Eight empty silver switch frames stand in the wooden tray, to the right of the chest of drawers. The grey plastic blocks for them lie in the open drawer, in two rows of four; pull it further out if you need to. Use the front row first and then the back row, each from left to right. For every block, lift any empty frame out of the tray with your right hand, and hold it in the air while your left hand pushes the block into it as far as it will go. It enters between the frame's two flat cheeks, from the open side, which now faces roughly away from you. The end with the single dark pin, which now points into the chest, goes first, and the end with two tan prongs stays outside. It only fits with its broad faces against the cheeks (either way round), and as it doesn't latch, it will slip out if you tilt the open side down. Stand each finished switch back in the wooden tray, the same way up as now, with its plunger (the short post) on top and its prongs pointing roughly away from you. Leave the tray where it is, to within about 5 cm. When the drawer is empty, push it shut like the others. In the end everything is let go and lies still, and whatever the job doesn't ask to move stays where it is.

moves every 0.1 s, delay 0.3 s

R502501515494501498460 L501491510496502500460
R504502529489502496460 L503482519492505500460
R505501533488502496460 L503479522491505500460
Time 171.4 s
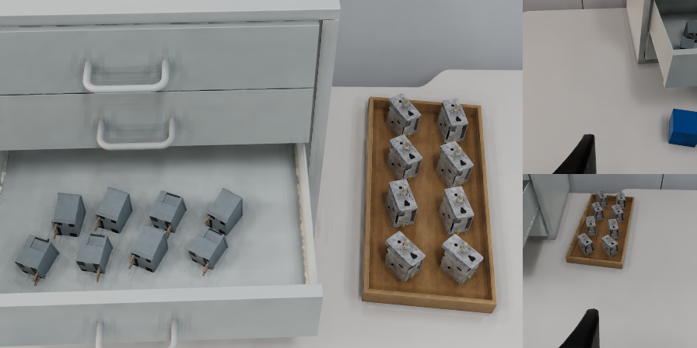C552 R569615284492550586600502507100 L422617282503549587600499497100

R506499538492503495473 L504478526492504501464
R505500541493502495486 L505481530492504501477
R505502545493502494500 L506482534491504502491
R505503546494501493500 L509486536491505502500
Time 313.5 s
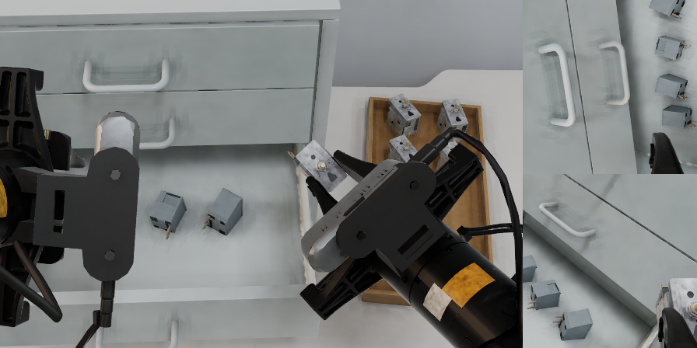C552 R513626351451525584575463555022 L465617339519577561494563423032

R524521519489511504490 L497512508495487492500
R526524519488512504490 L497513508495486492500
R528526519488513504490 L497513508495486491500
R525525517489512504490 L498512508496487491500
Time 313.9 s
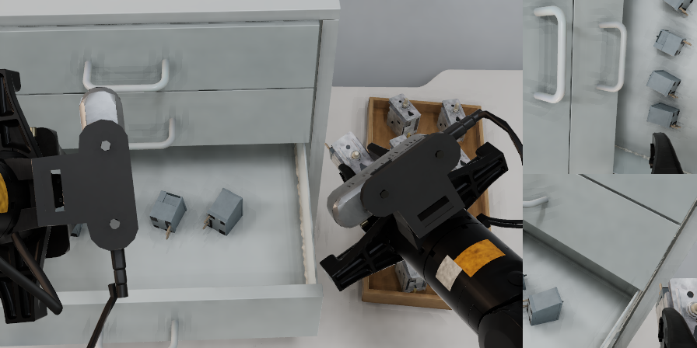C552 R520632358462533586583472548022 L463620341517578560513558420032

R527526517489512504490 L498512508496486491500
R529528517489513504490 L498513508496485491500
R528527516489512504490 L498513507496486491500
R529529515489513505490 L498512507496486492500
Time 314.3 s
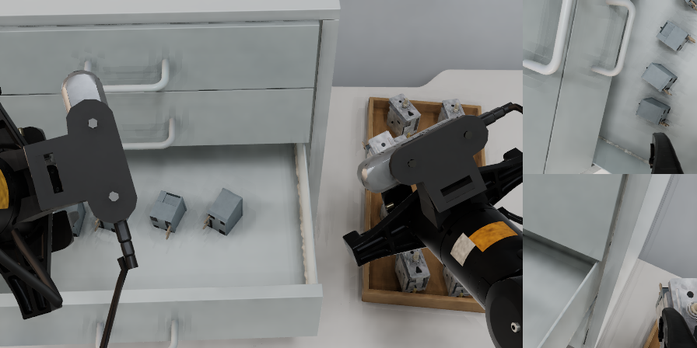C552 R529639364472541587590481539022 L462623343515580558529552420032

R530531514489513505490 L498513507496486492500
R529530513490512505490 L497513507496486492500
R530531511490512505490 L497513507496486492500
R531532510490513505490 L497513507496486492500
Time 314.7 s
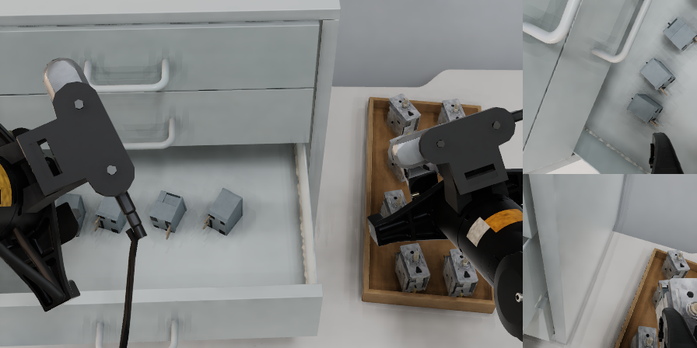C552 R537646368480548585595488529022 L461625344514581557545546423032

R531532510490513504490 L497513507496486492500
R521523506493509503490 L497514508496484491500
R511512502495505502490 L497515508496481489500
R504505499497501501490 L496516508495479488500
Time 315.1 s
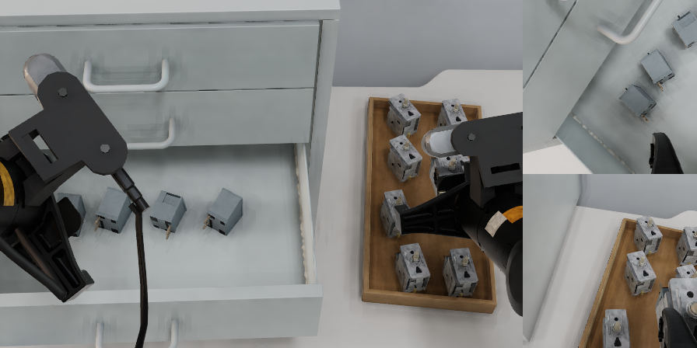C552 R546656372489555583599495516022 L460628345512583554560538430032

R501503499 L496516508495479488500
R501502499 L496517508495479489500
R501502499 L496517508495478489500
R501502499 L496516508496478488500
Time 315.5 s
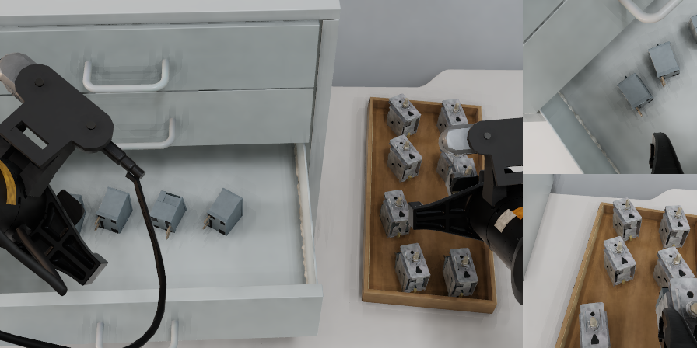C552 R551661374494560580600499508022 L458632347509585552579526444032

R501502499 L496516507496478488500
R501502499 L497518509496479489500
R501502499 L497521509496480490500
L498521510498486493500
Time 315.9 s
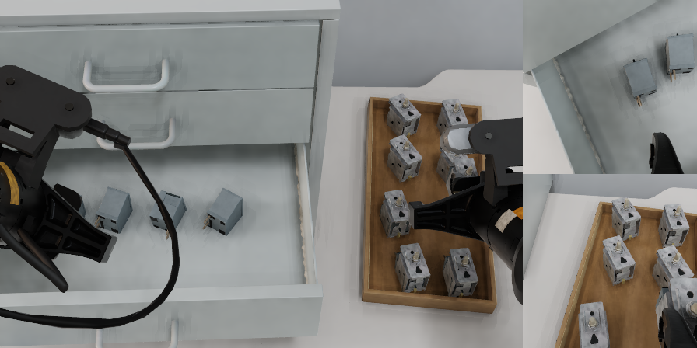C552 R551661374494560580600499508022 L456636348507587549592512464032

L499518511499492496500
L500517510500497498500
L500515509
L501513508500499500500
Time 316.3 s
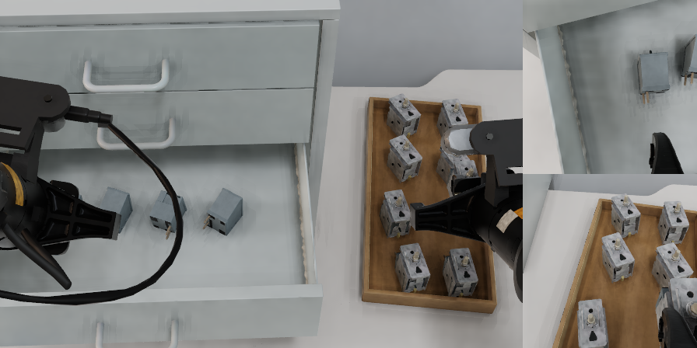C552 R552661374494560579600499508022 L454641350506588546599502483032

L500513507
L500513507500499500500
L500512508
L500509507
